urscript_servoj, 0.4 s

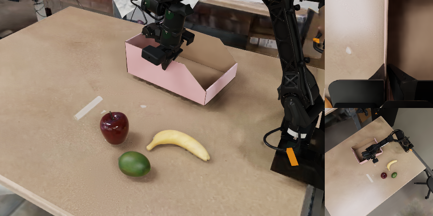R joints -14 117 83 -46 -2 -7, 404 -93 103, 16 -2 -99, -12 -99 0, 3. Camera 9 638 607, 38 -68 -63, -87 -49 2
servoj([-0.2376, 2.0432, 1.4499, -0.8086, -0.0329, -0.1142])
rq_move(246)

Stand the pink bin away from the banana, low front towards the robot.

servoj([-0.2613, 2.0522, 1.4138, -0.7652, -0.0633, -0.2591])
rq_move(255)
